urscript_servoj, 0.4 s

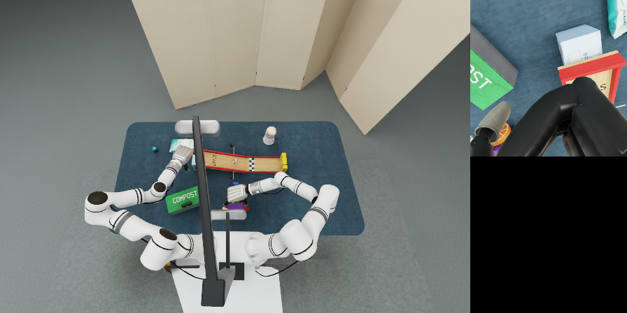R joints 38 -94 46 -84 -45 -41 -87, 213 -19 92, -59 0 -81, 1 100 0, 87, tips -23 77 137, -30 156 144, -32 80 87, -42 81 67, -56 83 55. L joints -37 -57 -35 -121 13 41 77, 425 214 214, -2 -21 -98, 95 -32 5, 90, tips -1 75 138, 9 158 144, 18 80 84, 35 78 77, 50 82 63. Camera -43 -29 1260, 43 1 -90, -2 -100 -2
servoj([0.6669, -1.6386, 0.7999, -1.4578, -0.7859, -0.7222, -1.5271]) # right
rq_move(39) # right
set_thumb([-0.023, 0.077, 0.137]) # right
set_index([-0.030, 0.156, 0.144]) # right
set_middle([-0.032, 0.080, 0.087]) # right
set_ring([-0.042, 0.081, 0.067]) # right
set_little([-0.056, 0.083, 0.055]) # right
servoj([-0.6470, -0.9884, -0.6086, -2.1045, 0.2184, 0.7166, 1.3376]) # left
rq_move(31) # left
set_thumb([-0.001, 0.075, 0.138]) # left
set_index([0.009, 0.158, 0.144]) # left
set_middle([0.018, 0.080, 0.084]) # left
set_ring([0.035, 0.078, 0.077]) # left
set_little([0.050, 0.082, 0.063]) # left

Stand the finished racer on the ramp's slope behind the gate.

servoj([0.6789, -1.5962, 0.8069, -1.5096, -0.7831, -0.7056, -1.4783]) # right
rq_move(81) # right
servoj([-0.6648, -0.9127, -0.6220, -2.0929, 0.1791, 0.6124, 1.3281]) # left
rq_move(18) # left
set_index([0.009, 0.157, 0.144]) # left
